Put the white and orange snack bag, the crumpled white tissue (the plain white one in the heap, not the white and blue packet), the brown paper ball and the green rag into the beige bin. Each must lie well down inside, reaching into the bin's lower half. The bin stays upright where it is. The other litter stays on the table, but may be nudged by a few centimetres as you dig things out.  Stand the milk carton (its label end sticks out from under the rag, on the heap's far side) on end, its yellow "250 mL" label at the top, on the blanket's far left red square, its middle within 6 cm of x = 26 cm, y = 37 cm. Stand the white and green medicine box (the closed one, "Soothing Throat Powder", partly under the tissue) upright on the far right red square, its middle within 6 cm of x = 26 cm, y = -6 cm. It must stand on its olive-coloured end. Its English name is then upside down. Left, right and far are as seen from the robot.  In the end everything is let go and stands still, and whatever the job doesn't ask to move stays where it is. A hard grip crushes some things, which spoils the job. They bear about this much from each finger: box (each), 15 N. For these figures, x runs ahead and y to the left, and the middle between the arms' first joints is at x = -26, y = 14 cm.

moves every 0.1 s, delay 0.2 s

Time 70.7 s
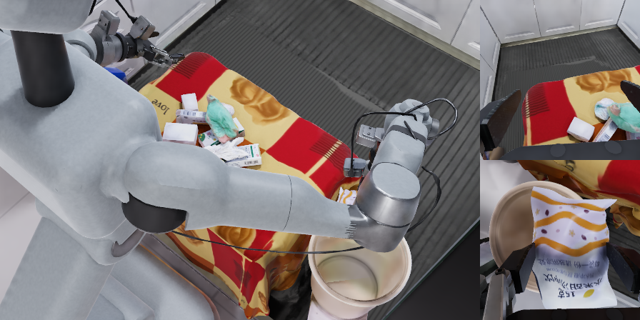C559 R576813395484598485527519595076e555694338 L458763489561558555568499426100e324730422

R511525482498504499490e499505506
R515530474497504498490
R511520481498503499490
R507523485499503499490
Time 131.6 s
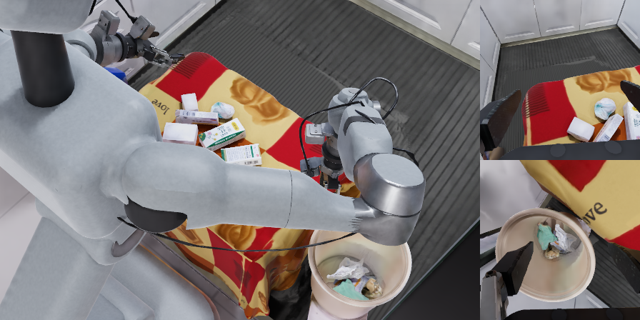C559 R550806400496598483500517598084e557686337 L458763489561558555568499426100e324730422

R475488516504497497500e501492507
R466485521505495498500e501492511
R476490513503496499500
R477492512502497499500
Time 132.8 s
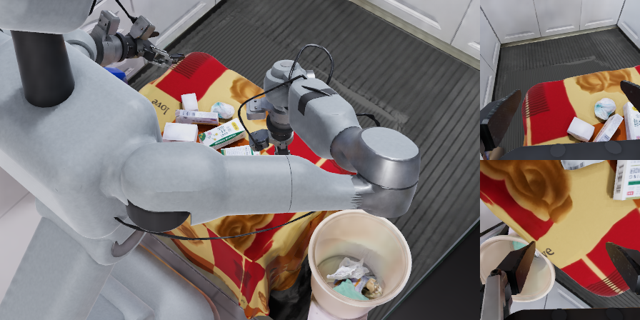C559 R523796419506600495492505600079e556684350 L458763489561558555568499426100e324730422

R472496514501497499500e496496527
R465494519502496498500
R477496511
R477496510501497499494
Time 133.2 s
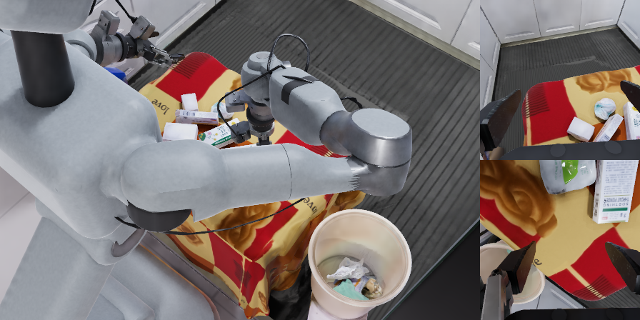C559 R513795425508600498489503599079e555684359 L458763489561558555568499426100e324730422

R472496513501497499494
R466496516501496499500
R477497509
R481498507
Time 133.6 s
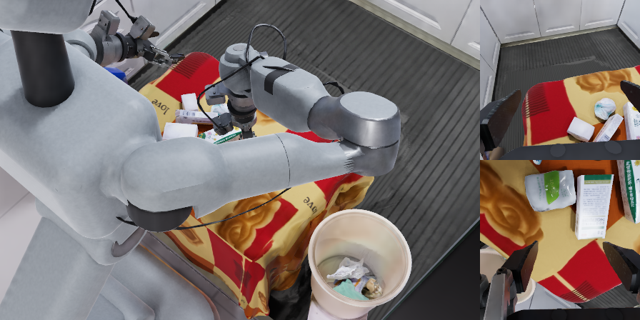C559 R503793430510600500486502599073e552685368 L458763489561558555568499426100e324730422

R483498507501499499500e493495518
R483498508e493493519
R489498506
R491498505500499499500
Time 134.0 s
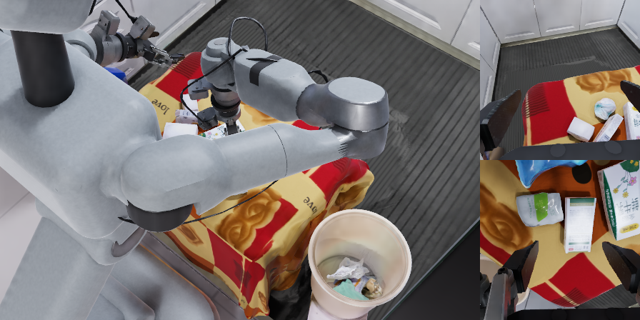C559 R496793434510599501485501599073e549685376 L458763489561558555568499426100e324730422

R493498505
R495498504
R495499504501499500500
R495499504
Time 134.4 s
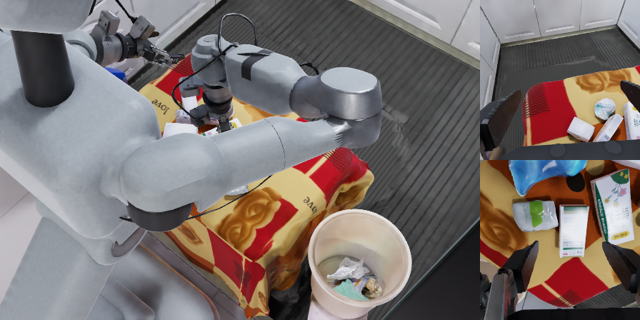C559 R492792435511599501484501599073e547684380 L458763489561558555568499426100e324730422

R494499504e496492509
R495499503e496491509
R500499502
hold
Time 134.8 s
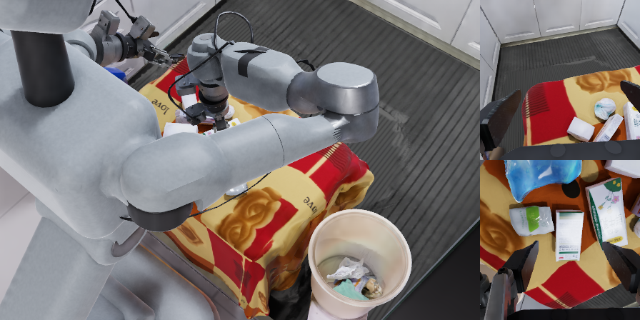C559 R490792437510599502483500599073e546683382 L458763489561558555568499426100e324730422

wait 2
R503511501499501498495
R504522503498502496495
R505532502497502496495
R506536502497502496500
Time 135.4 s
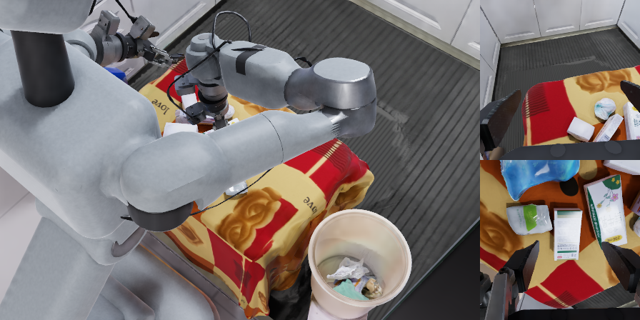C559 R491796438513599501484501599069e544684385 L458763489561558555568499426100e324730422

R506533501498502496500
R505533499
R507535498
R506525497e498523493
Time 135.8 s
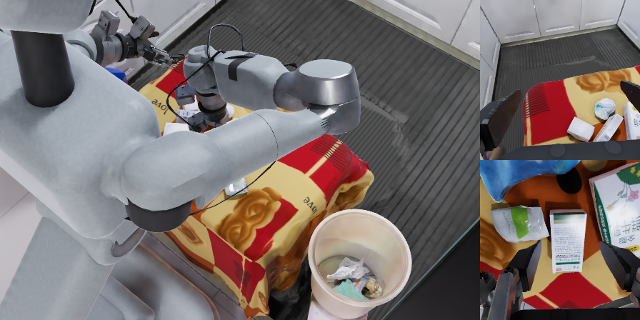C559 R493809439518598499486504599067e540691389 L458763489561558555568499426100e324730422

R503516498e499520493
R500513499
R501510498499500501495
R502504498499500500495
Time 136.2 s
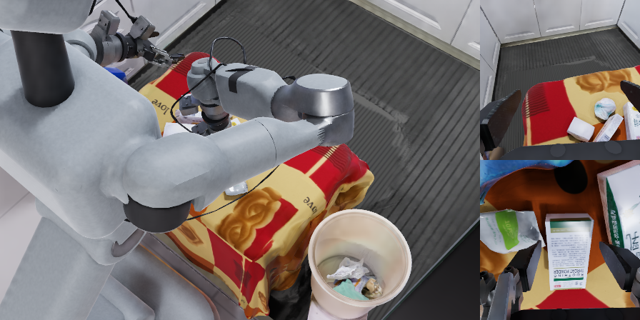C559 R494817438518598498487504599067e539698388 L458763489561558555568499426100e324730422

R502501499500500500493
R500500499500500500493
R500500499500500500493
R500500499500500500493
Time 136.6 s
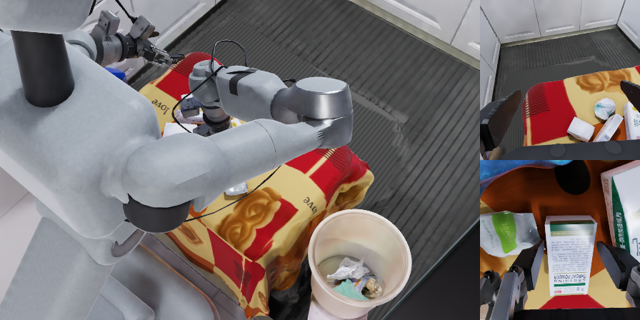C559 R495818438518598498486505599059e539699387 L458763489561558555568499426100e324730422

R500500499500500500493
R500500499500500500493
R499500499500500500493
R499500499500500500493
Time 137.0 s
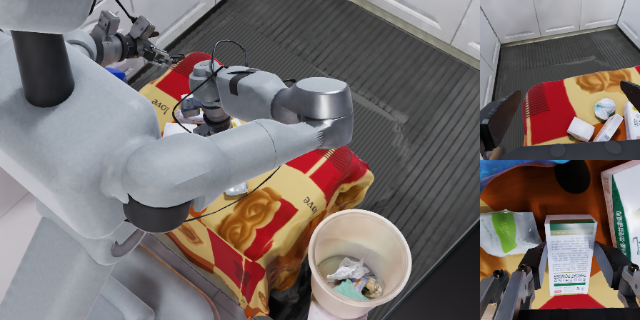C559 R495818438518598498487505599050e539699387 L458763489561558555568499426100e324730422

R499500499500500500495
hold
hold
hold
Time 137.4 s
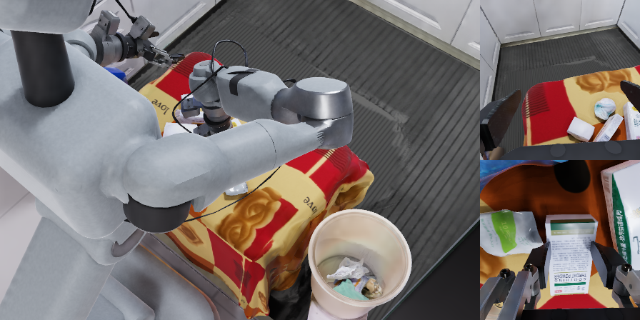C559 R495818438518598498487505599045e539699387 L458763489561558555568499426100e324730422

hold
R499494500
R500489500
R500478502
R501470503
R500466504e507485495
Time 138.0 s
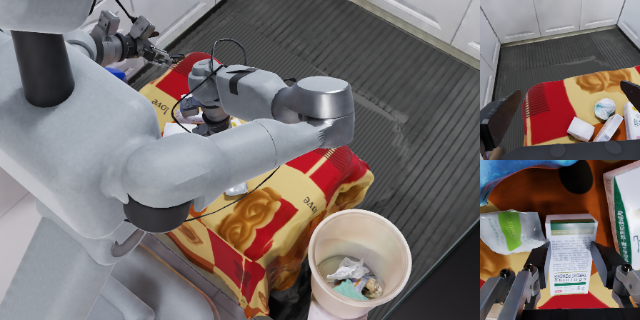C559 R495814437518598497487506599045e540697387 L458763489561558555568499426100e324730422

R500466503e507484496
R499479503
R500491503
hold
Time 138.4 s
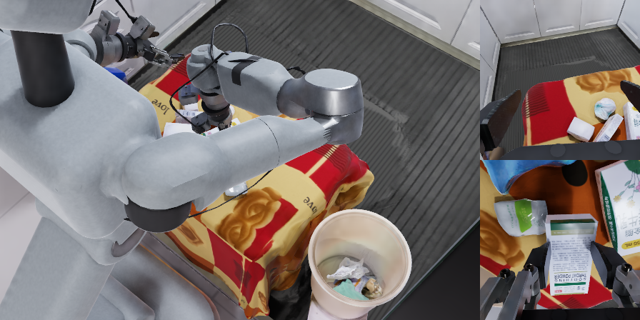C559 R495803438518598498487505599045e543692385 L458763489561558555568499426100e324730422

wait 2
R505497502500502504500
R510495503501505508500
R519492506503508512500
R523491506503510515500
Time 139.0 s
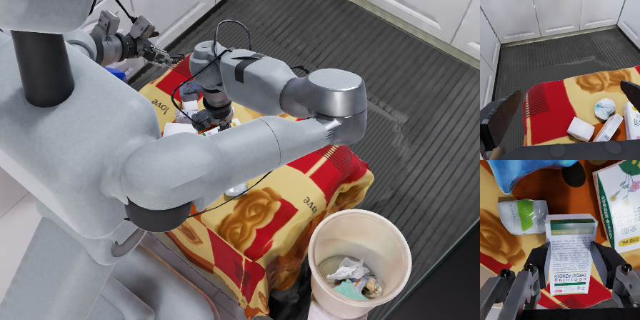C559 R496801438512599497489504599045e545691381 L458763489561558555568499426100e324730422

R528490508503511516500
R527490509503511516500
R527490508503511515500
R528490508503511515500
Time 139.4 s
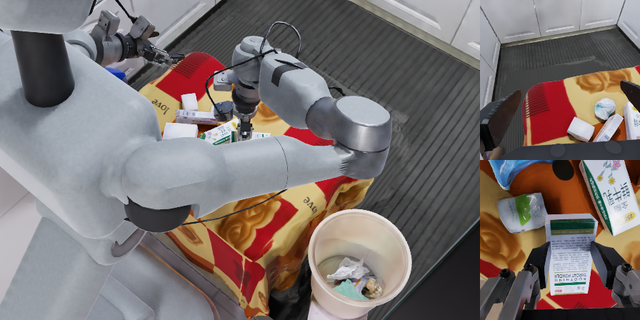C559 R504797439489599500501500600045e552692365 L458763489561558555568499426100e324730422

R528490508503511516500
R529491508503512516500
R530492507503512515500
R529493506503511515500
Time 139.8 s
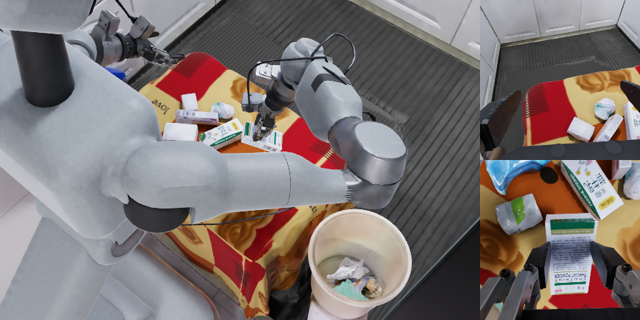C559 R512792442466594507515498599045e554694354 L458763489561558555568499426100e324730422

R528495506504512514500
R527497505505512514500
R525498504506512514500
R525500504507513513500
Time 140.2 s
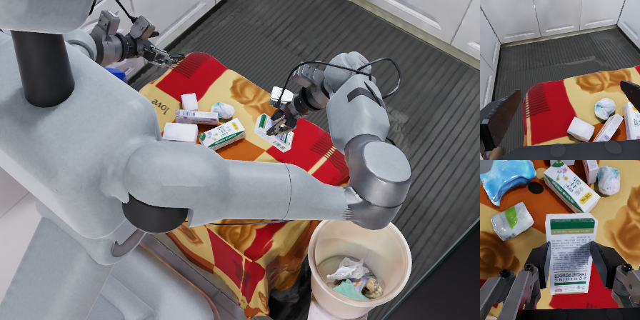C559 R520789444448583519529497596045e555697346 L458763489561558555568499426100e324730422

R524501504507513512500
R523502503507513512500
R522503504508513512500
R522505502508513512500
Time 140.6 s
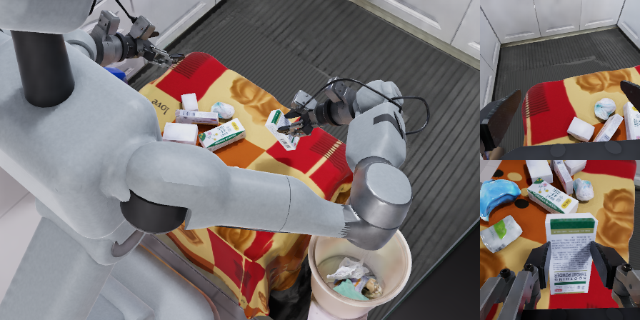C559 R527787446437569537545494589045e554701339 L458763489561558555568499426100e324730422

R521506502508513512500
R521506502508514511500
R521506501508514511500
R520506500508513511500
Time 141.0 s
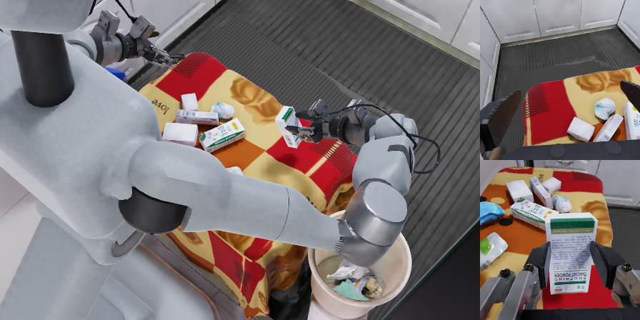C559 R533788448434551556561493579045e551707335 L458763489561558555568499426100e324730422

R520507501508513510500
R517507502509513510500e486527494
R517507502509513511500e484530495
R517508501509513512500
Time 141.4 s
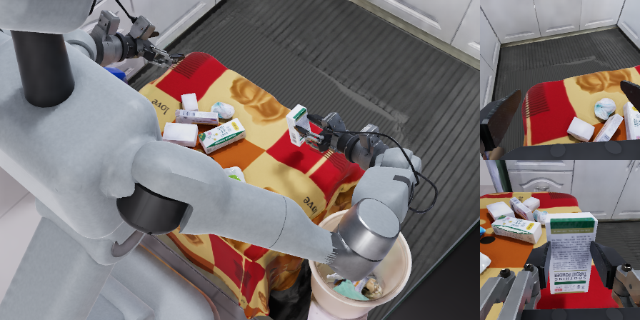C559 R539788449439533572575494566045e547715332 L458763489561558555568499426100e324730422

R518515501508513511500
R518521501507512510500
R512518499504508506500
R508517498500504502500e487517508
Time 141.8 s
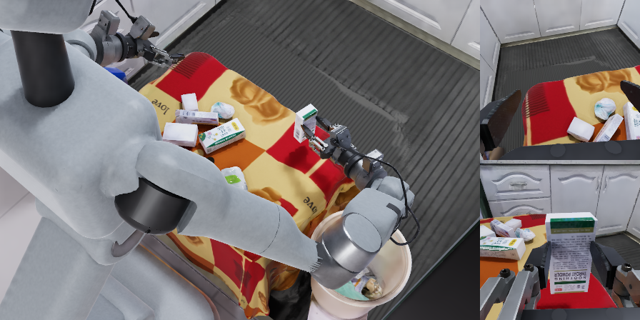C559 R544791450448512585585499553045e541725333 L458763489561558555568499426100e324730422

R507515499e489514510
R505515501
R504514499
R505512499
